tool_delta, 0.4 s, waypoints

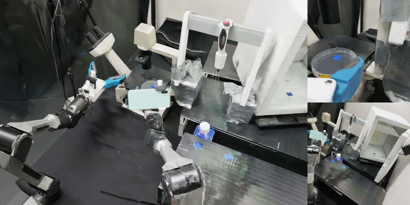R -12 817 791, 0 15 99, 100 -1 0, 97. Camera 1014, 0 75 66, 100 0 0

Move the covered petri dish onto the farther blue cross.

R497502501500499500486
